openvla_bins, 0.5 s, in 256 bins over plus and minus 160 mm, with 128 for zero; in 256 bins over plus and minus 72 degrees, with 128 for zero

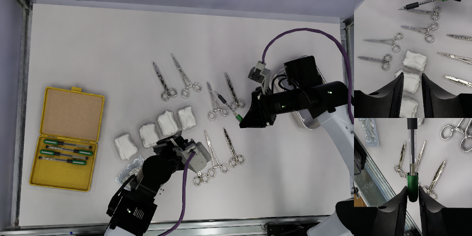R 197 11 747, -79 16 58, 49 -40 78, 15. L 15 51 678, 60 -58 55, 58 79 21, 24. Camera 850, 13 -10 -99

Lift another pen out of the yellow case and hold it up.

164 117 134 136 139 133 0 128 128 128 63 186 68 78
